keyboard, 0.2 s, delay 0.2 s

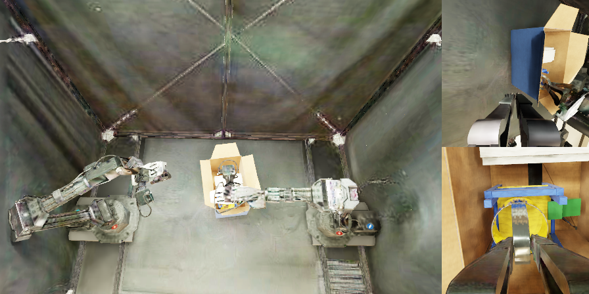R 39 1075 301, -9 97 23, 99 6 14, 12. L -185 967 349, 56 82 9, 81 -57 11, 0. Camera 1239, 1 90 44, 100 -1 0

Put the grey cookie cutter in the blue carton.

R> a1 f3 x12
